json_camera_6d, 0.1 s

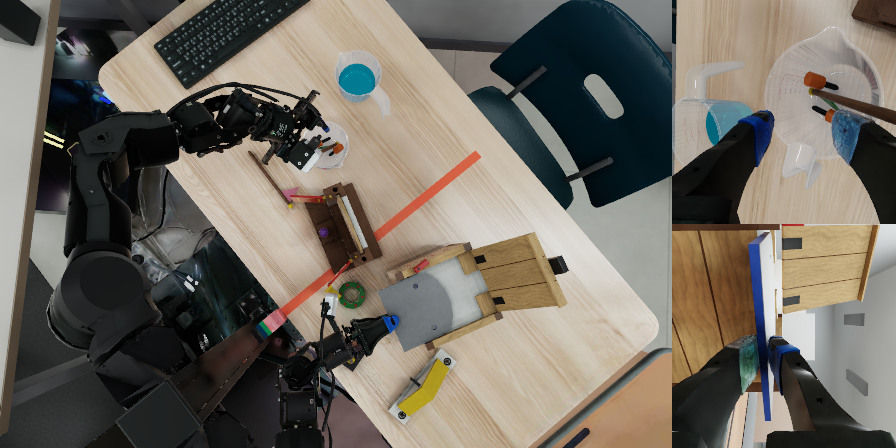R 108 174 926, 89 -46 3, 0 -6 -100, 5. L -32 -165 968, 62 6 78, -60 68 42, 39. Camera 1074, 0 -6 -100
{"right": {"position": [0.108, 0.174, 0.926], "rotation": [-0.458, -0.888, 0.051, 0.001, -0.058, -0.998], "gripper": 0.005}, "left": {"position": [-0.032, -0.165, 0.968], "rotation": [0.510, 0.728, -0.458, -0.599, 0.683, 0.418], "gripper": 0.039}}

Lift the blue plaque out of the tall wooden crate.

{"right": {"position": [0.109, 0.173, 0.920], "rotation": [-0.458, -0.888, 0.051, 0.001, -0.058, -0.998], "gripper": 0.000}, "left": {"position": [-0.032, -0.165, 0.968], "rotation": [0.510, 0.728, -0.458, -0.599, 0.683, 0.418], "gripper": 0.040}}
